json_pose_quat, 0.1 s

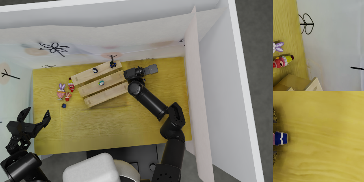R 502 -207 17, 0 -20 -98, -98 -17 3, 44. L 375 340 236, 79 -21 -58, -24 -97 2, 92. Camera 273 -161 1349, 12 -1 -99, -10 -99 -1
{"right": {"position": [0.502, -0.207, 0.017], "rotation": [0.074, 0.763, -0.639, 0.065], "gripper": 0.044}, "left": {"position": [0.375, 0.340, 0.236], "rotation": [0.063, 0.882, -0.105, 0.456], "gripper": 0.092}}

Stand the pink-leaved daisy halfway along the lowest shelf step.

{"right": {"position": [0.497, -0.200, 0.014], "rotation": [0.103, 0.760, -0.631, 0.120], "gripper": 0.045}}
